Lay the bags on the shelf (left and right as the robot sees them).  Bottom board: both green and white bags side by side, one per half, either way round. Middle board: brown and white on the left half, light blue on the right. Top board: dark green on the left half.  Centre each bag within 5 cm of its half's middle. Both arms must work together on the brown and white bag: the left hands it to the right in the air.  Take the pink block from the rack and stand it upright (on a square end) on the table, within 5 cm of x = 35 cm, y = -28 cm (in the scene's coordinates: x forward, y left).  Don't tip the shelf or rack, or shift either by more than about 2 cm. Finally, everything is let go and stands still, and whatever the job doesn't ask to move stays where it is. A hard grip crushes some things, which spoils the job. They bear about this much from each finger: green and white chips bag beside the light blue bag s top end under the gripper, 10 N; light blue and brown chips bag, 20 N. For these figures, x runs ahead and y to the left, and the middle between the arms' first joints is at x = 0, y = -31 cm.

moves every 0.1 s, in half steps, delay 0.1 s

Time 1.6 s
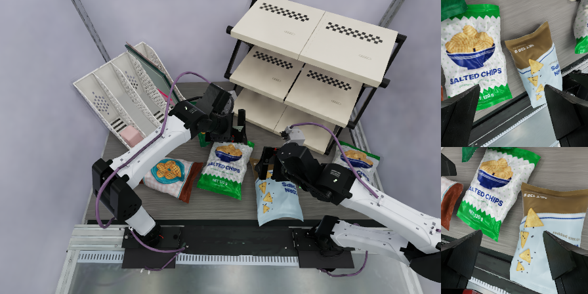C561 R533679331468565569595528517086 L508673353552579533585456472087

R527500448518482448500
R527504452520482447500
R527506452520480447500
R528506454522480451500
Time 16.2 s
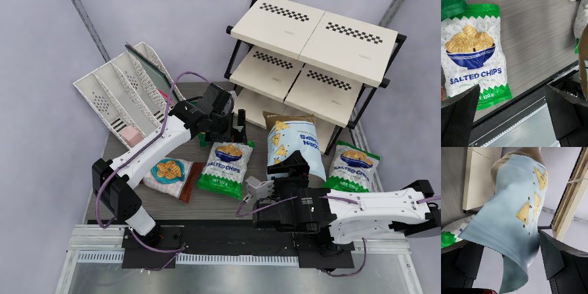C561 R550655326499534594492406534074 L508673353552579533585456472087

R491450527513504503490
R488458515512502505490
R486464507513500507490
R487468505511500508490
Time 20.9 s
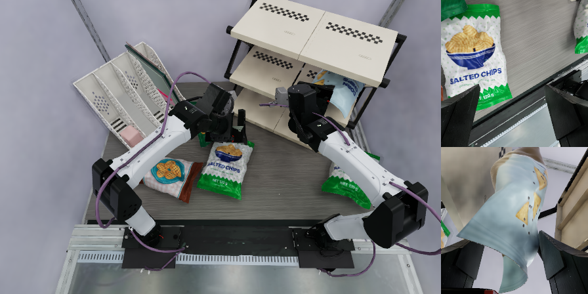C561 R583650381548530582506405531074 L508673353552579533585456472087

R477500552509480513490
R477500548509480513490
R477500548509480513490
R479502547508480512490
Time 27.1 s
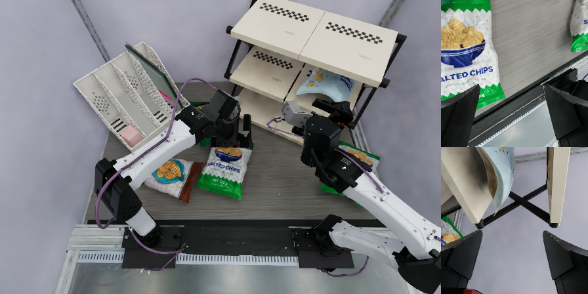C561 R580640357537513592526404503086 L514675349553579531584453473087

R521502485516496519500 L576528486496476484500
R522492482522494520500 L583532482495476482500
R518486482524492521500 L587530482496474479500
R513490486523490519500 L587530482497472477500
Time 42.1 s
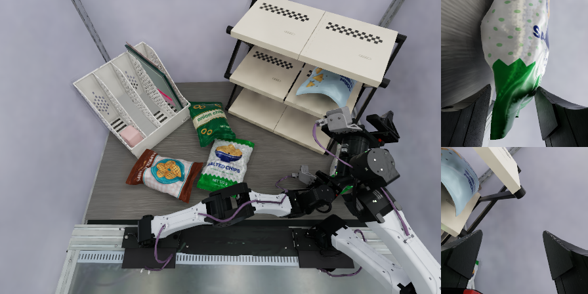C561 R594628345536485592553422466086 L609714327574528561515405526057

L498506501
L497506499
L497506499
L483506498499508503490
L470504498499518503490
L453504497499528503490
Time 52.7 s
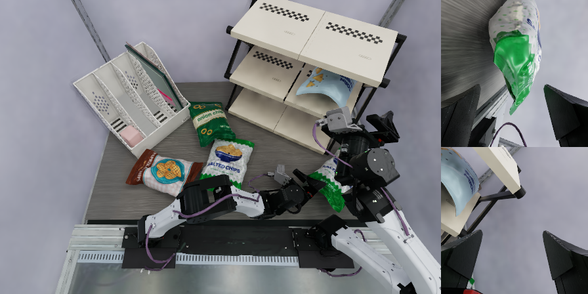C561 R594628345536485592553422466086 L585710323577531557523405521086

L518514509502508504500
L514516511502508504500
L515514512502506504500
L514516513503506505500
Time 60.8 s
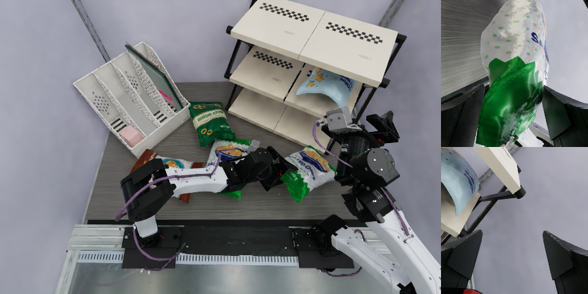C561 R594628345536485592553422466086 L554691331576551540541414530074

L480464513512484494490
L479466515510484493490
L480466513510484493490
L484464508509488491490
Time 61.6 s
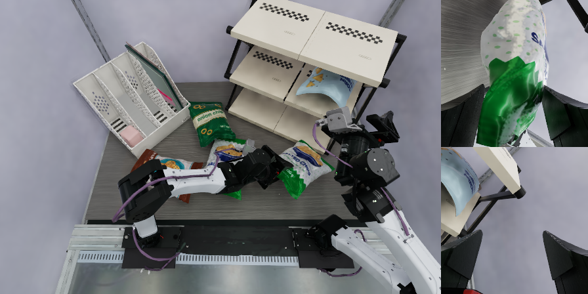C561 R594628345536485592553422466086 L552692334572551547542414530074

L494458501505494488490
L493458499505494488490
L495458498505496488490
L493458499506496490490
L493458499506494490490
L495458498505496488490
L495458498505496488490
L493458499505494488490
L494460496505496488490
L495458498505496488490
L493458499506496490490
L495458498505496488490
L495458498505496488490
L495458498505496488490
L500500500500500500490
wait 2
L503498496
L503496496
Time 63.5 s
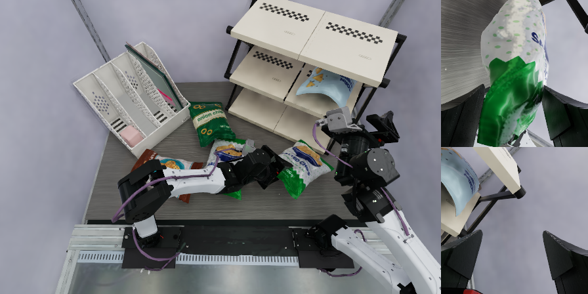C561 R594628345536485592553422466086 L551692334572551547542414530074

L504496498
hold
hold
hold
L502496499
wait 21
L494500510503492496490
L487502518505482493490
L478506532510470488490
L466514542511460487490
L476516562512454485490
L488512578515448481490
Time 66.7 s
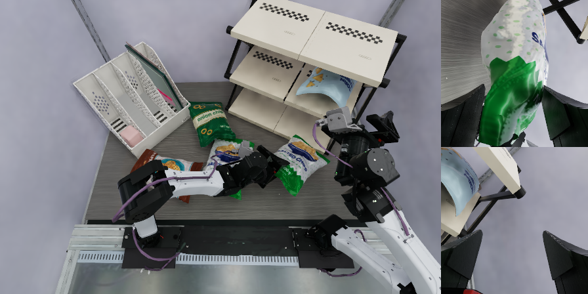C561 R594628345536485592553422466086 L549694337568547556536412531074

L516514588515454481490
L533526591511462486490
L547520591510470488490
L539494568509478486490
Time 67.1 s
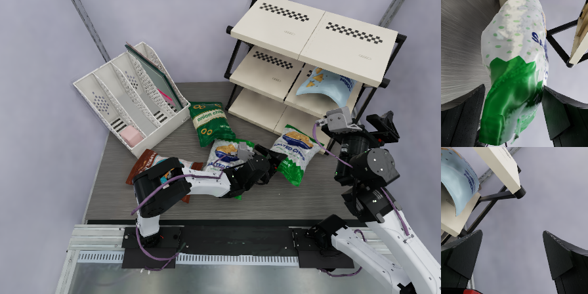C561 R594628345536485592553422466086 L552699347560540569526408531073

L538484573511480486490
L538488577510482488490
L551498591510482493490
L534508570507486496490
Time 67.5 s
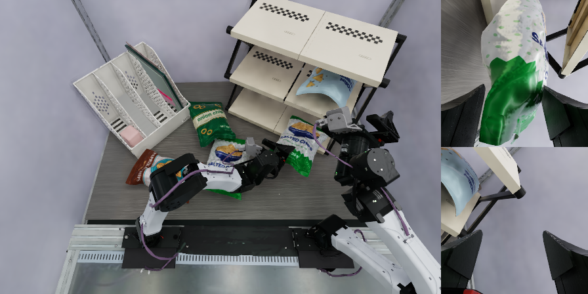C561 R594628345536485592553422466086 L560698355558533574518406528073

L529512569506486499490
L531512569507488501490
L546508584510488502490
L530512568509490504490
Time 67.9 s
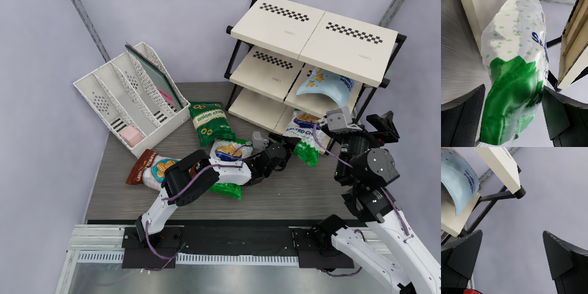C561 R594628345536485592553422466086 L570698366557528578512404525073

L524518569504492507490
L525522570499496512490
L538516577497498511490
L538526577495500512490
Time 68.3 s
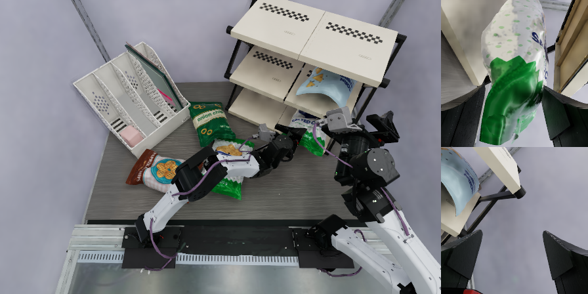C561 R594628345536485592553422466086 L576696377555524580510403523073

L530538568491502514490
L524550551489504514490
L520560539490504516490
L514560531492504515490
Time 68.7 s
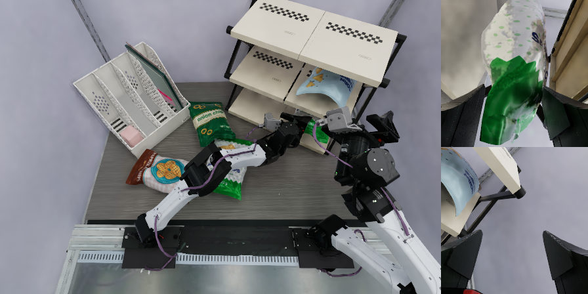C561 R594628345536485592553422466086 L581697386554526580510404524073

L512554528493502513490
L508546525495502512490
L506538524497500511490
L503532523497500508490
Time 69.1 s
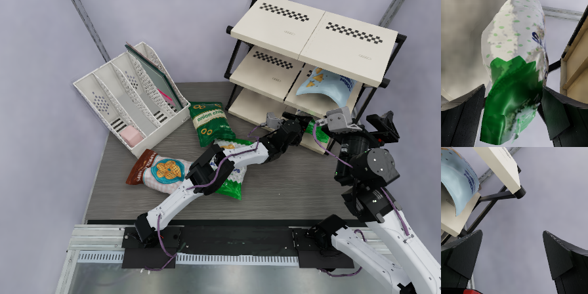C561 R594628345536485592553422466086 L583701389555528579512404526073

L503530523497500508490
L500530522497500508490
L501532524497500508490
L498532519497500508490
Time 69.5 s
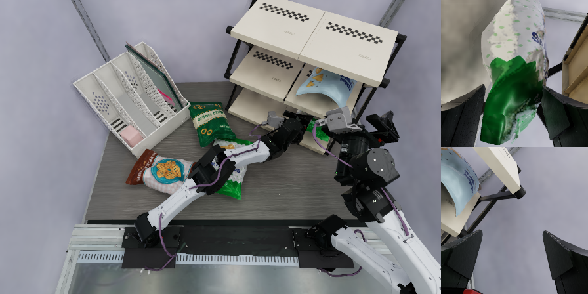C561 R594628345536485592553422466086 L585702391555528579512404526073

L497530515497500508490
L494528510497500508490
L493522508497500508490
L496518509499500507490
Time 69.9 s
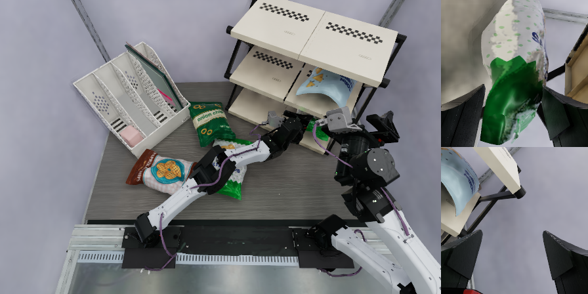C561 R594628345536485592553422466086 L585704392554529579512404527073

L494518510499500507490
L496518509499500507490
L496518509499500507490
L496518509499500507490
L493520508499500507490
L493520508499500507490
L493522508499500507490
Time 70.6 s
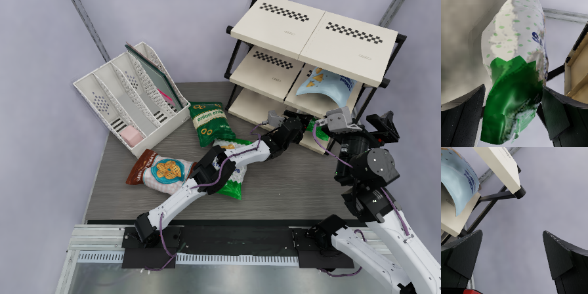C561 R594628345536485592553422466086 L585703392555529578513404526073

L493522508498500505490
L493522508498500505490
L493522508498500505490
L493522508498500505490
L493522508498500505490
L493522508498500505490
L495520507498500505490
L497514504
L502506499
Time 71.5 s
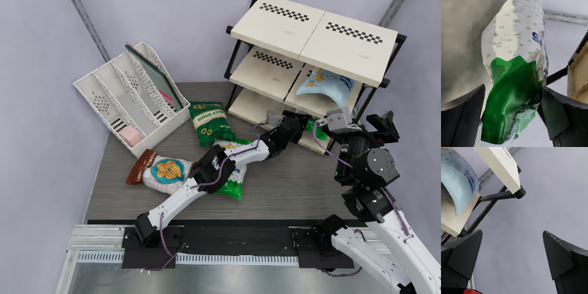C561 R594628345536485592553422466086 L584706394554530579514405527073

L503500496
L503498496
L503498496
L503498496
L503498496
L503498496
L503498496
L504498498
L504498498
L504496498
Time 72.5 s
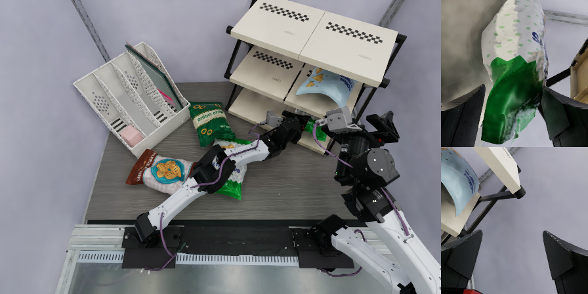C561 R594628345536485592553422466086 L584707394554531578515405527073

L504496498
L504496498
L504496498
L504498498500500500515
L504500498500500500515
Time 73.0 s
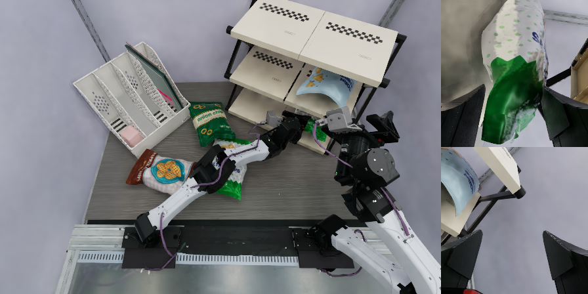C561 R594628345536485592553422466086 L584707394554531578516405527073

L504504498500500500514
L503510496
L503514496
L503516496
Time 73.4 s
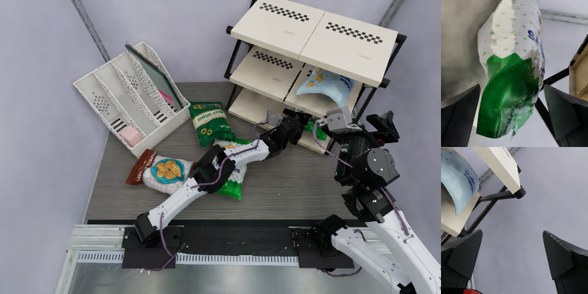C561 R594628345536485592553422466086 L584706394554531578515405527086

L492514480
L481514463
L464516442
L453492434
L447490419
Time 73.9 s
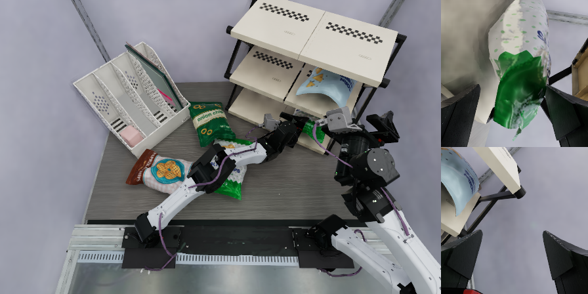C561 R594628345536485592553422466086 L580709391554530578515405527087

L449490414
L458488427
L452482433501496502500
L441476438499494503500
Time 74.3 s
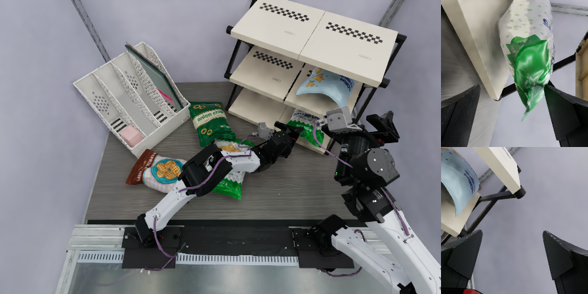C561 R594628345536485592553422466086 L574709379555532577518405527087

L429470440499492503500
R486512498496494502500 L421454451497490508500
R469526496493488504500 L415446461497488511500
R454538494488484504500 L407454467494486519500
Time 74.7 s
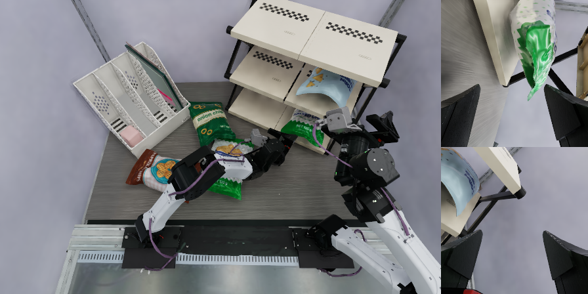C561 R593628345535485593554422467086 L565707370554535577521406528087

R468536494490490503500 L423478477491488518500
R465550493485490501500 L415498479488488524500
R460558492484490499500 L404518480483488529500
R445566490481482498500 L385528474479486533500
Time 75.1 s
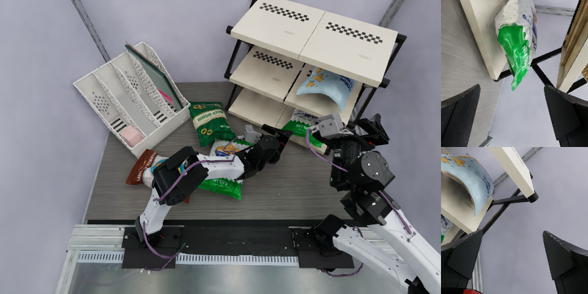C561 R585632344526489596558422476086 L556697366550538578524408530087

R460556492484488499500 L404520480482486527500
R462558488483490498500 L400512489483484524500
R456560484483490498500 L393516488483482524500
R440572484482484496500 L375526484479482529500
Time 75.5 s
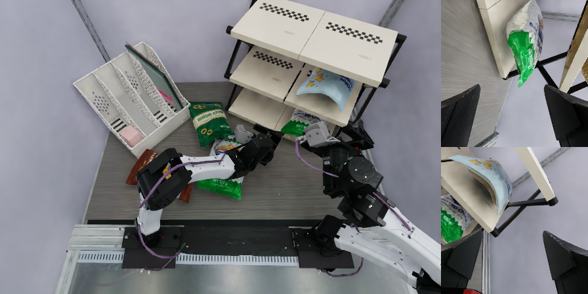C561 R578638343517494598560421485086 L547694364546544577529411534087

R458560488484490495500 L395526484482484525500
R460562487486492494500 L396522486482484523500
R454564485485490492500 L392526482481482523500
R435574479484484490500 L376532478477482525500
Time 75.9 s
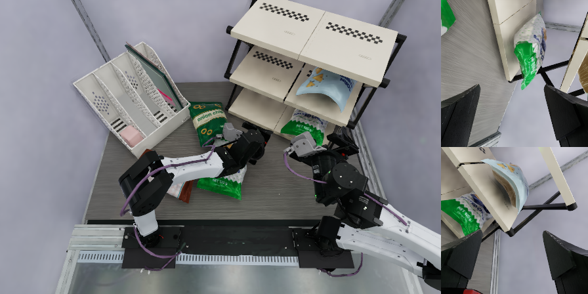C561 R569644341507500600561421496086 L536691364540551577533414540087

R454560485488490490500 L394530482481484523500
R458560484488492490500 L393526481481484521500
R458560479490492489500 L392530474480484522500
R445566472490486489500 L377536471476482524500
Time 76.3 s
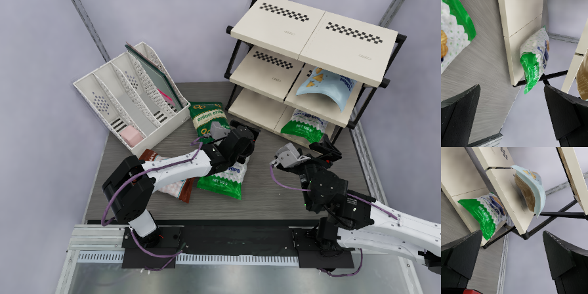C561 R559652338497506600558419507086 L523688363532557576535418546087

R460558480492490488500 L399534473479484520500
R464560478492492488500 L399530473481484519500
R463556476493492490500 L396536468479484520500
R448562468493488490500 L379540466475482522500
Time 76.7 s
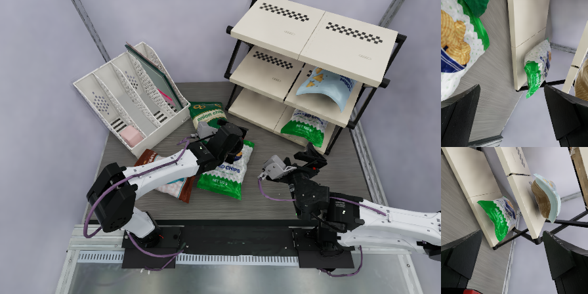C561 R551659335489509599554417514086 L513685362526560576534421551087

R463556476494492488500 L399538471478484518500
R468556476495492487500 L400534468478484518500
R467554474496492488500 L400540464478484518500
R456560467495488491500 L382540459474482520500
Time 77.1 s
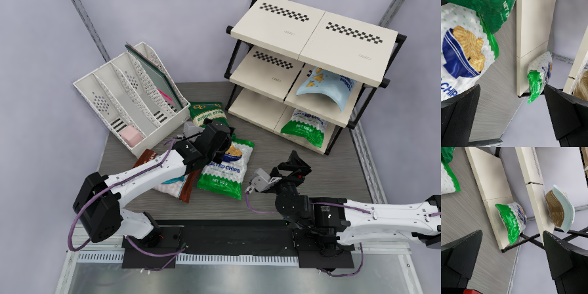C561 R542667330480514597548415522086 L501683362519563575533424556087

R469548475498494492500 L402540463478484518500
R468552474497494490500 L404536462477484516500
R469552471498494492500 L402542458477484516500
R458554463498490492500 L384542458475480517500
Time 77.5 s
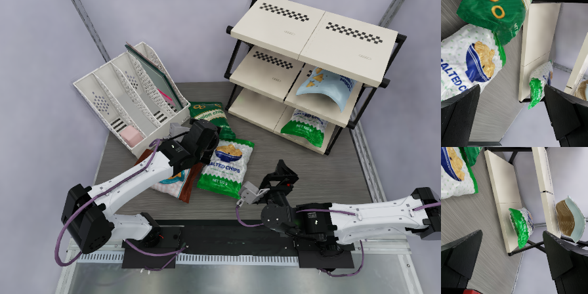C561 R534674326473518595541413528086 L490681360513566574531427561087

R473542473501494493500 L404540462477482516500
R474542475501496493500 L408538457479482515500
R468542474500494496500 L407542455477482516500
R454552463501490493500 L389538456477478516500
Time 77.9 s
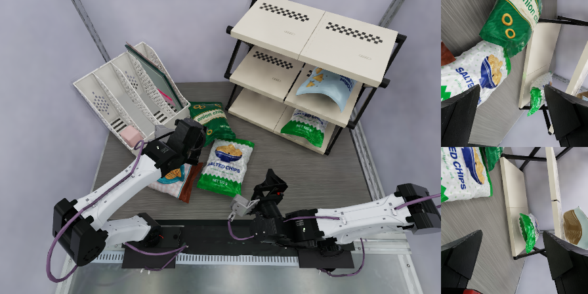C561 R527682320467521592533411532086 L477679358504569572526429566087

R467538472500494496500 L409538459479482515500
R466536473501494497500 L412540455479482515500
R461536473500494500500 L410546452475482517500
R448548464500490496500 L392542452475476517500
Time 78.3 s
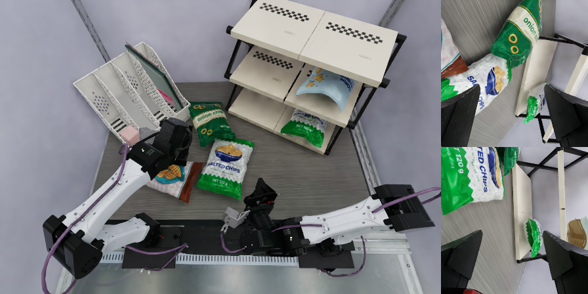C561 R521690315463524590525409534086 L465676357496570572520430569087

R459534472499492498500 L413542453477482516500
R455534478502494495500 L418540450479484515500
R451534483502494495500 L420542449477484516500
R443544482503492487500 L410542452477480516500
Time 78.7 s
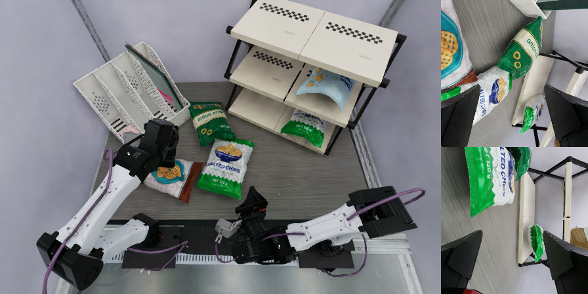C561 R515698312461526589517408534086 L453674355488570570513431571087

R459532485503492487500 L430544455478484514500
R464524496504492487500 L459548460478492514500
R468516503507494487500 L480552465479498511500
R470522507508496485500 L484552470479500511500
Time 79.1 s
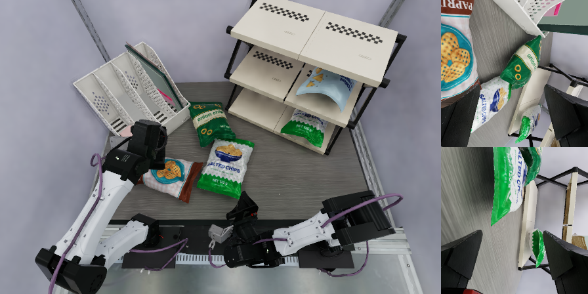C561 R511705310460527588508406533086 L446673353482570569509431572087

R475518508508498485500 L485550472479500511500
R480510513505498488500 L485550472480500510500
R481504516504500491500 L485548472480500510500
R484504517504502491500 L485548472480500510500
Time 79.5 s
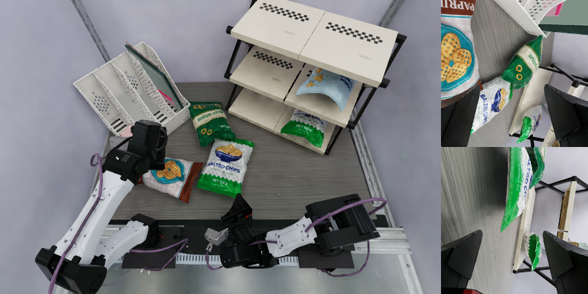C561 R509709311460528588500405530086 L446673353482570569510432573087

R487506518504502491500 L486548473480498510500
R486506516504500491500 L486548473480498508500
R487506518504500491500 L486548473480498508500
R489502513504500494500 L486548473480498508500
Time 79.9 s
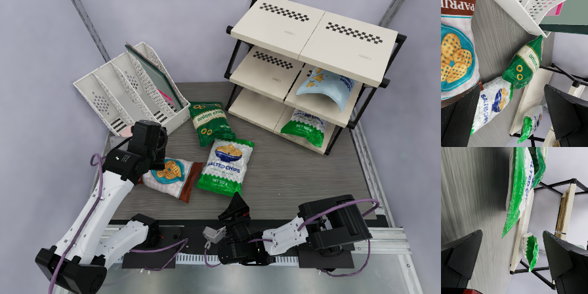C561 R508711313462528588496404528086 L446674353482571569510432573087

R492500511 L486548473480498510500
R494498505 L486546473482498509500
R494496505 L487542475482498509500
R496498506 L489536479486498507500
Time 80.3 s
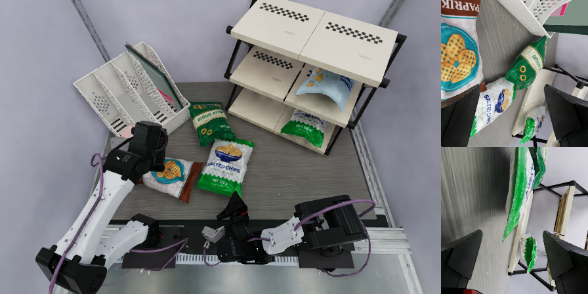C561 R507711313462528588494404528086 L446675351481572567511434574087

R496498506 L490532480488498506500
R496498506 L489532483488498506500
R498498505 L489532483488498506500
R498498505 L489532483488498506500
R498498505 L491532482488498506500
R497498504 L491532482488498506500
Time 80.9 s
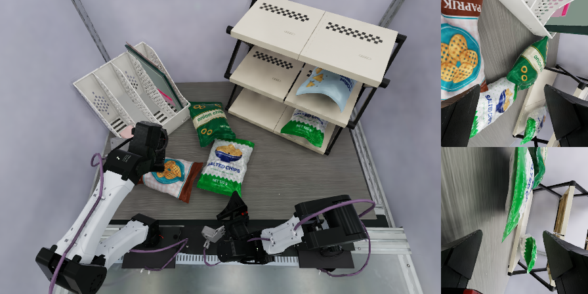C561 R507711314462528588494404527086 L446676351481572566511435575087

R498498505 L490528485489498505500
R498498505 L491522487491498505500
R497498504 L492520488491498505500
R497498504 L492520488491498505500
R497498504 L492520488491498505500
R497498504 L492518488493498504500
R497498504 L492518488493498504500
R497498504 L493518490493498504500
R497498504 L493518490493498504500
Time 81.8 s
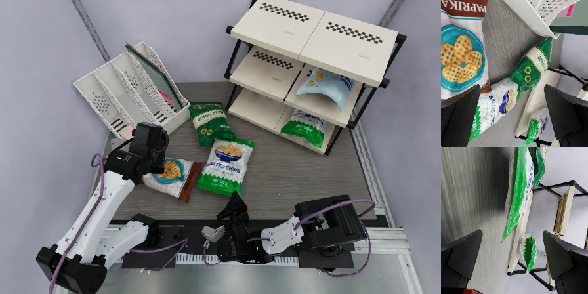C561 R507711314462528588494404527086 L446677350480574565511436576087

L493518490493498504500
L493518490493498504500
L493518490493498504500
L493516490493498504500
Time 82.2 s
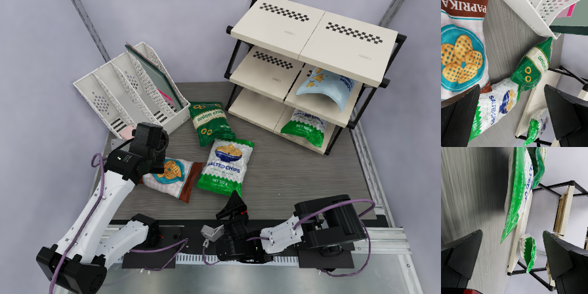C561 R507711314462527588494404527086 L446678350480574564511437576087

L494512492495498503500
L495506496
L496504497
L495504498
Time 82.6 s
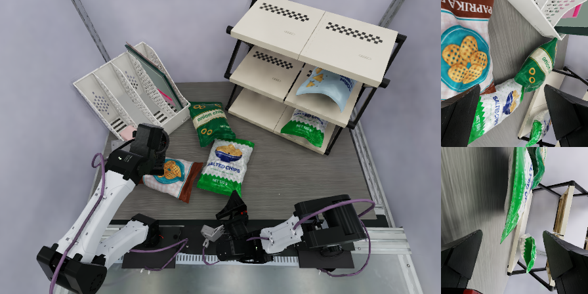C561 R506711314462527589494404527086 L445679349480575563512438578087

L496502500
L497502499
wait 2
R489512519502502499494
R481520537503502501494
R479520538
R475512535502500508500
